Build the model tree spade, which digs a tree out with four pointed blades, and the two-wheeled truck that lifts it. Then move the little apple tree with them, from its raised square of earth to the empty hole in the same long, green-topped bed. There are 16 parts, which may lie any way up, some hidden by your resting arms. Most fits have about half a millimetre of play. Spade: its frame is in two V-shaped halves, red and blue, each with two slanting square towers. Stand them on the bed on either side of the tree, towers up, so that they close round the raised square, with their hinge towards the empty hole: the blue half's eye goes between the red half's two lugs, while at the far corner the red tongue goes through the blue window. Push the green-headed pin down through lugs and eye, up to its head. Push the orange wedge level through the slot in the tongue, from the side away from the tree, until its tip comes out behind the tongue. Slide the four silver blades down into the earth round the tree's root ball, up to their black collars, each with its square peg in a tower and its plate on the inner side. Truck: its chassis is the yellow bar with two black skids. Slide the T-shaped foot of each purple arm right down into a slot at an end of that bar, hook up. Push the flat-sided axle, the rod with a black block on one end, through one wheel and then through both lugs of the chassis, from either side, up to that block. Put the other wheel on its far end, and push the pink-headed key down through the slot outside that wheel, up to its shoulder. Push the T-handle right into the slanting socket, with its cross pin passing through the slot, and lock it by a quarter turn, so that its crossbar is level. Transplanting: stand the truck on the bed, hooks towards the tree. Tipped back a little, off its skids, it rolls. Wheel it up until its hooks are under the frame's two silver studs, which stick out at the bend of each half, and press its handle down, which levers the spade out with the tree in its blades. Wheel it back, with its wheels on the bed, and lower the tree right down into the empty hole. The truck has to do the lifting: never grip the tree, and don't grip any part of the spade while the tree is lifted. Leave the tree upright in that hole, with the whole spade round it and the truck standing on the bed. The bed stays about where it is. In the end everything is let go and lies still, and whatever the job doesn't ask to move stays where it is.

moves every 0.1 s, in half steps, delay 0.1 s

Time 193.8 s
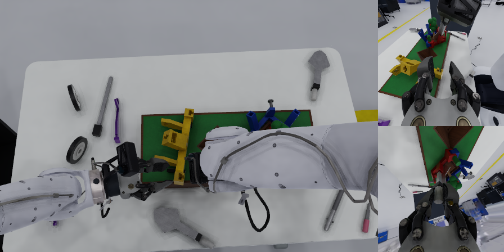C567 R534707317529591531491470595017e566594277 L487714311596515524524500403034e407635262

hold
hold
hold
hold
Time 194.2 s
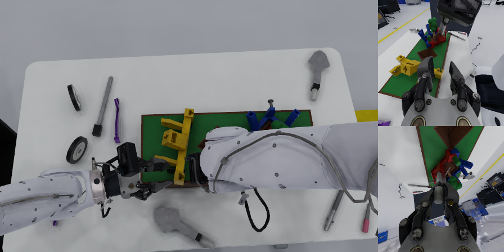C567 R534708317529591531491470595017e566594277 L487714311596515524524500403034e407636261

R502504502
R502508504500498498490
R504510504
R502508504
R502506504
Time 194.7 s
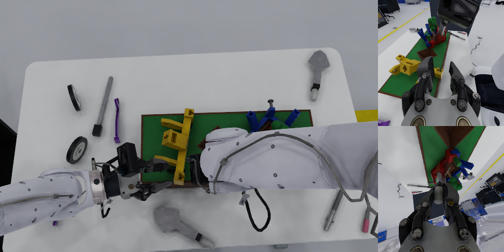C567 R535709317529590532490470595017e565595277 L487714311596515523524500403034e407636261

R502506504
R502508502
R502508502
R502510504
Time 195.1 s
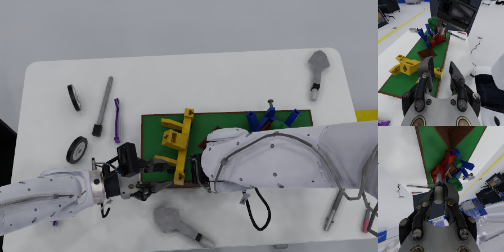C567 R535711318529590532490470595017e565596278 L487714311596515523524500403034e407636261

R502512504
R502512504
R502512504
R504512504
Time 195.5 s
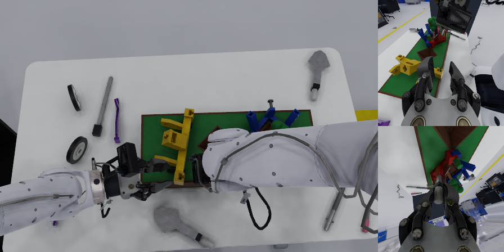C567 R536713319529590532490470595017e565597279 L487714311596515523524500403034e407636261

R502510504e508514510
R502512504e508514510
R502512504
R502510504
